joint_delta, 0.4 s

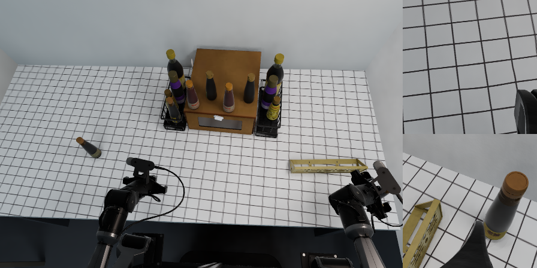R joints 4 66 -38 -52 58 96, 229 -435 191, 30 -69 -66, -92 -40 0, 70. L joints -7 50 -37 -5 50 7, 214 273 179, 52 -8 -85, -15 -99 0, 0. Camera -6 2 1029, 42 13 -90, 11 -99 -10

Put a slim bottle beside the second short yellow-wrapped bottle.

R487512509483490516501
